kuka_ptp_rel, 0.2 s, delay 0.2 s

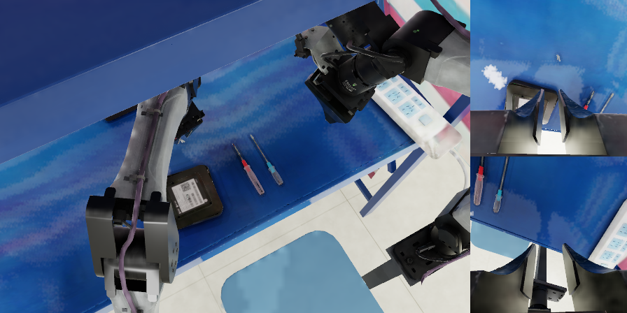R joints 17 83 71 -54 -4 -7, 292 -215 147, 37 18 -91, 42 -91 -1, 39. L joints -34 135 126 -69 -13 -41, 414 56 83, 32 7 -95, 16 -99 -2, 20. Camera 14 144 841, 37 -20 -91, -47 -88 0

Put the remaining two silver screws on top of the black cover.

R: GRIP(40.0)
L: PTP_REL {A1 -0.03, A2 0.99, A3 0.18, A4 0.45, A5 -0.18, A6 -0.38}
L: GRIP(23.8)
